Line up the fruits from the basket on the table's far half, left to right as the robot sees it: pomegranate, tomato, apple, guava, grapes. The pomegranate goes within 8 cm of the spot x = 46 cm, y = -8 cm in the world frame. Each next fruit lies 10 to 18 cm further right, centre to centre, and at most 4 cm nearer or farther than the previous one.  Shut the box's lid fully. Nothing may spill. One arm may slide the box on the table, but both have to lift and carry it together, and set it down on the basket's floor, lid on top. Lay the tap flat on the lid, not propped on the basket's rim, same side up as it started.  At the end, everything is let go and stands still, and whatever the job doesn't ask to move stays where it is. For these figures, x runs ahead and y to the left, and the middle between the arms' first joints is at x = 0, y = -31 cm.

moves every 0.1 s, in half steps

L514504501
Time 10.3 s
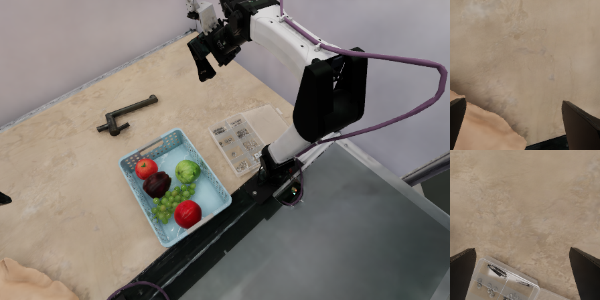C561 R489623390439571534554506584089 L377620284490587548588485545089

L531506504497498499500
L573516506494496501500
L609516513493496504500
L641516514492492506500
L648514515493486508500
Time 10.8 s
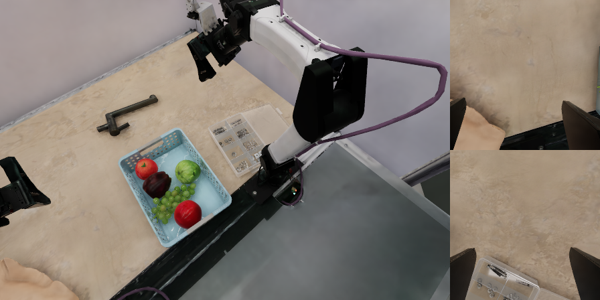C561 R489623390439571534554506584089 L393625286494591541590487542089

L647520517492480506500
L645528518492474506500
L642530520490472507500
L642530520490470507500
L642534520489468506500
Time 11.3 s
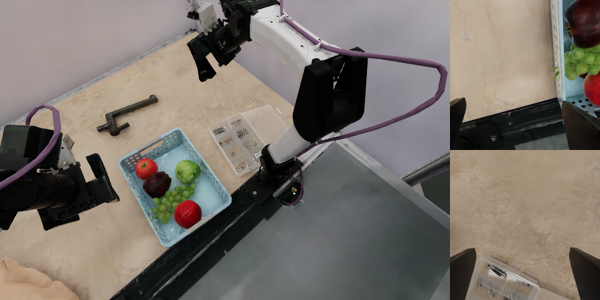C561 R489623390439571534554506584089 L431632289492594532591493542089

L642534520488468507500
L645524526490468507500
L647516531494470505500
L641516527494472505500
L630518520494474505500
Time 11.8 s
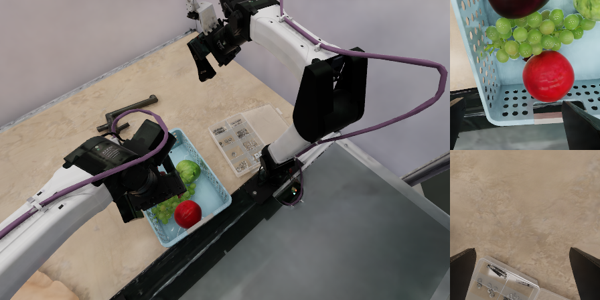C561 R489623390439571534554506584089 L463640293488597522587500549089

L593510514496476505500
L561502509497480506500
L521492505498484505500
L499486503501488506500
L491488500501492506500
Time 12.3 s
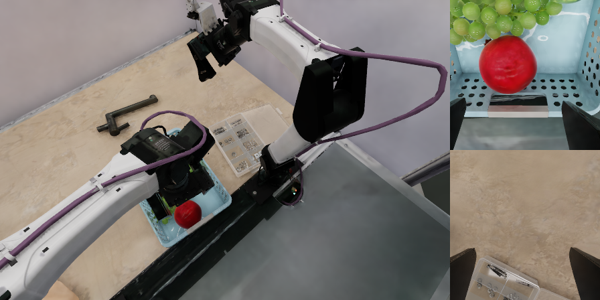C561 R489623390439571534554506584089 L475642295487597518583501555089

L488488499501494506500
L489488501503496505500
L490488503503498505500
L491490505
L493492504
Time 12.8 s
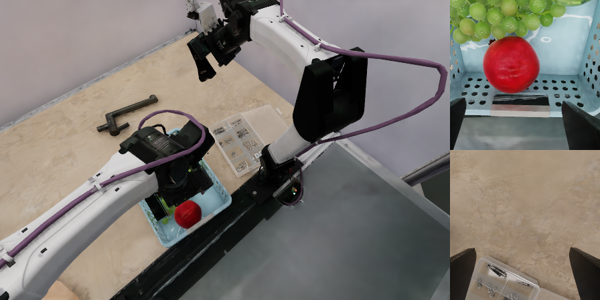C561 R489623390439571534554506584089 L475641295485597518582502557089

L496496502
hold
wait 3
L502506495
L502510487
L504532478
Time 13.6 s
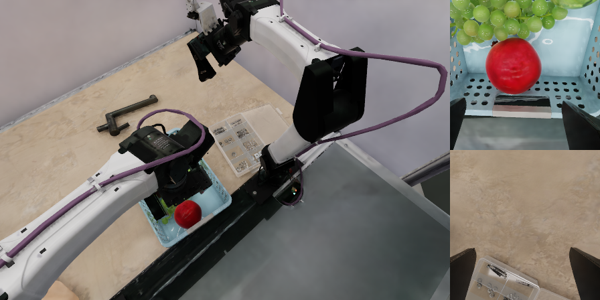C561 R489623390439571534554506584089 L474642295483597518582504557089

L505554466500500496500
L505578470
L506586486505500493500
L513586502509500491500
L515590508509500491500
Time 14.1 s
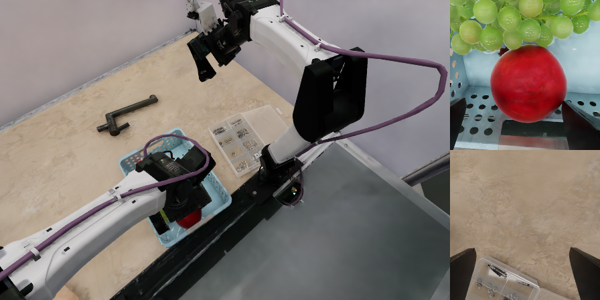C561 R489623390439571534554506584089 L472657289481597515582507557089

L516582509509500491500
L514580509505502493500
L511566503503502494500
L508552503
L506532499
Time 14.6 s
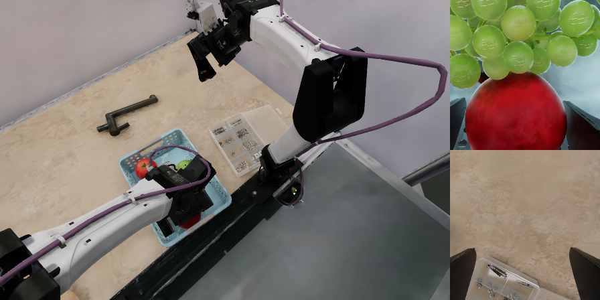C561 R489623390439571534554506584089 L474667291483597519582503557089

L505522497
L503520492
L499520489
L498520488496502500468
L497520486496502500468
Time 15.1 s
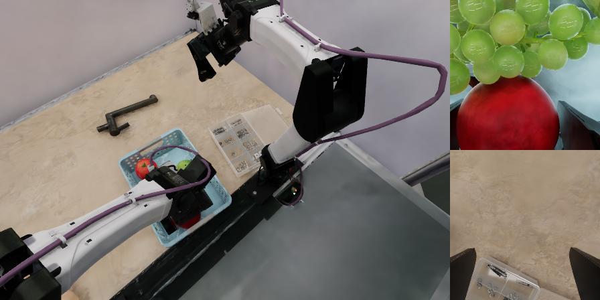C561 R489623390439571534554506584089 L474668292485597520582501557075

L498516488496502500477
L499512489496500500487
L499512489496502500487
L499512489496502500487
L499502489
L497492490
L494462497
L492432502
L477400526
L466374552
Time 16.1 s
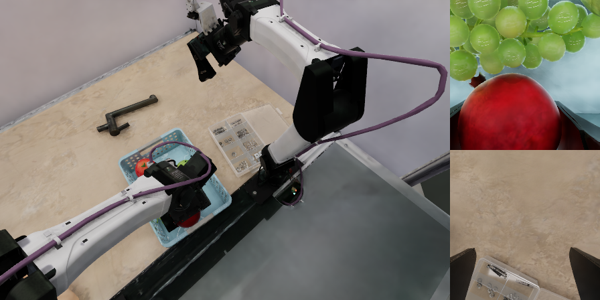C561 R489623390439571534554506584089 L474662293484597519582503557070

L449366570
L436372572
L446402547496504500490
L460432523492506502490
L477470499488508504490
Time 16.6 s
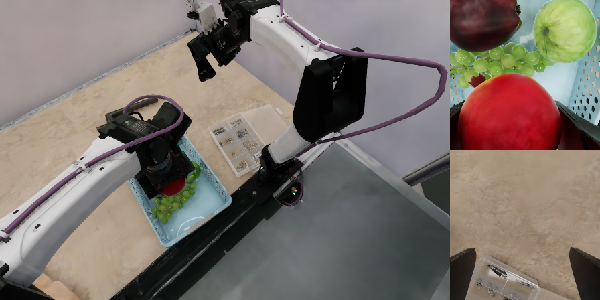C561 R489623390439571534554506584089 L465643307485596522581499559070

L486486491488506502490
L492488493493504499490
L495484498
L497482504
L496482505
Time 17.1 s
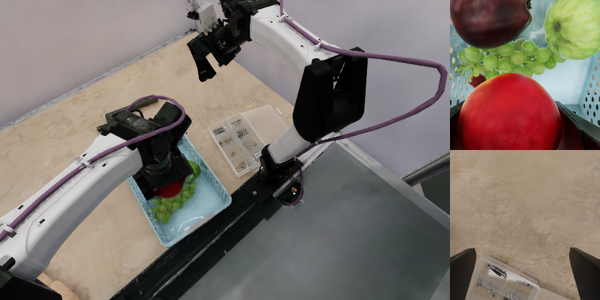C561 R489623390439571534554506584089 L464643305484597518582503557070

L497482506
L497486504
L500492500
L502496499
hold
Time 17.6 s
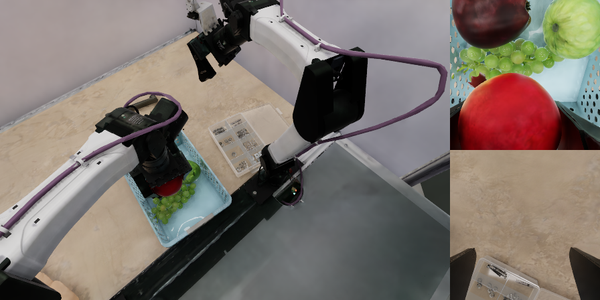C561 R489623390439571534554506584089 L464642306485597518582502557070

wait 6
L486498503
L469498505
L423498509
L383498510
L347500510
L333500513
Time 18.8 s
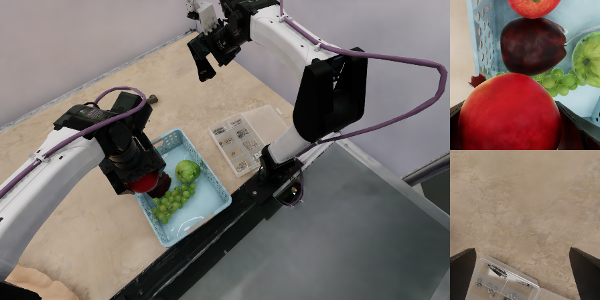C561 R489623390439571534554506584089 L445641308484597517580502560070

L332506516500510500490
L335508517500512500490
L337510516500514500490
L338510515500516500490
L338510520500516500490
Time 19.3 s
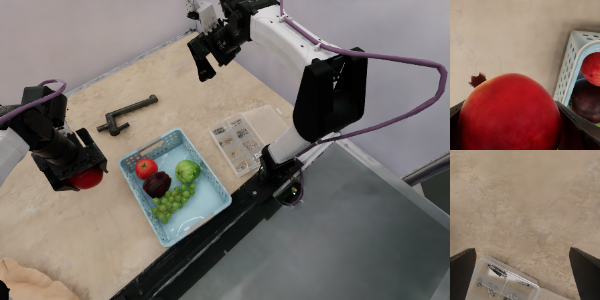C561 R489623390439571534554506584089 L410640310484597516579502562070

L337510529502516499490
L338516536500516500490
L338522531499514498490
L353538526496514497490
L367552518496514497490
